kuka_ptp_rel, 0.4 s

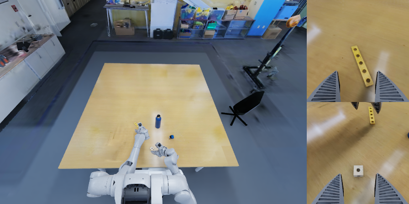R joints -108 -22 -10 -142 -33 -70 59, 373 -111 77, 41 40 -82, 70 -72 0, 76. L joints 72 -22 15 -85 -27 46 63, 613 65 69, 58 25 -78, 40 -91 0, 86. Camera -91 -61 1401, 64 -3 -77, -1 -100 2

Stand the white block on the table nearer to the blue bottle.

R: PTP_REL {A1 1.19, A2 3.04, A3 -2.26, A4 5.03, A5 -0.53, A6 3.10, A7 -3.43}
R: GRIP(59.9)
L: PTP_REL {A1 -1.51, A2 1.18, A3 -0.26, A4 6.02, A5 0.56, A6 -4.43, A7 -3.08}
L: GRIP(85.9)
